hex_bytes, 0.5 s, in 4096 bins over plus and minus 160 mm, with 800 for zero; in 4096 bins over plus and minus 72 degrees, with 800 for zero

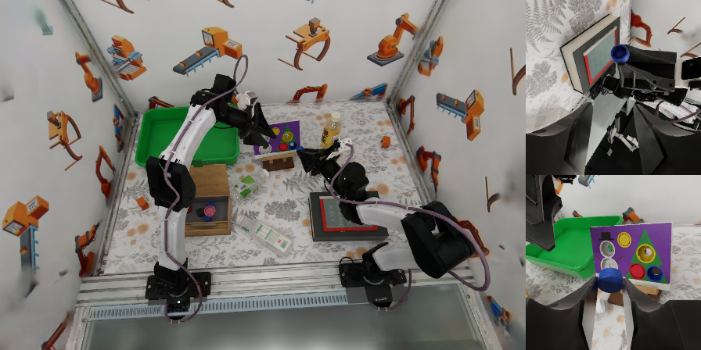R 115 744 545, -53 -11 84, 78 31 54, 25. L 1 705 570, 86 51 2, 51 -86 1, 44. Camera 950, -2 85 52, 100 2 0

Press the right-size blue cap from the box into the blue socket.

61E80EADB6426DE699C9F8D8386460A878E1830885
